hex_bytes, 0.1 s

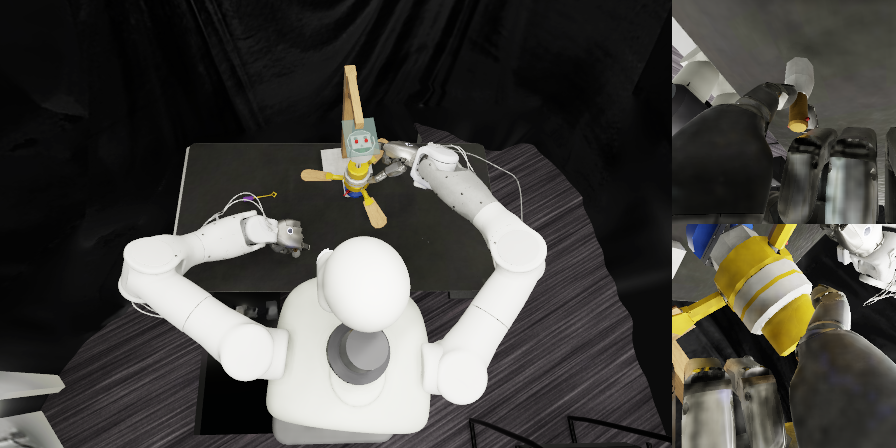R 111 988 551, -68 72 -14, 18 -2 -98, 91, tips -55 -50 201, -53 -156 200, -17 -80 100, 3 -81 93, 21 -87 83. L -127 1185 344, 0 100 -1, 95 0 31, 13, tips -31 92 194, -31 114 196, -13 80 100, 8 81 93, 26 87 83. Camera 1275, 1 94 35, 100 -1 0

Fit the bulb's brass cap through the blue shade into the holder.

800800800800800800004800800800800800800800800800800800800800800800800800800800800800FFF800800800800800800800800800800800800800800800
